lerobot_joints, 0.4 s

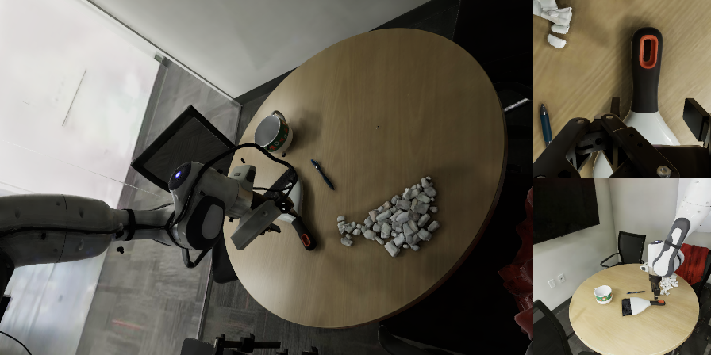R joints -1 38 -2 -126 6 164 -44, 528 -33 90, 0 0 -100, -58 82 0, 61. Camera 282 -629 757, 38 67 -64, 12 -72 -68
{"j1.pos": -0.5, "j2.pos": 38.3, "j3.pos": -2.3, "j4.pos": -126.4, "j5.pos": 5.9, "j6.pos": 164.0, "j7.pos": -44.4, "grip.pos": 70}

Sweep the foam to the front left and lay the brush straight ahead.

{"j1.pos": -0.7, "j2.pos": 42.4, "j3.pos": -1.9, "j4.pos": -124.5, "j5.pos": 6.2, "j6.pos": 166.3, "j7.pos": -44.5, "grip.pos": 70}
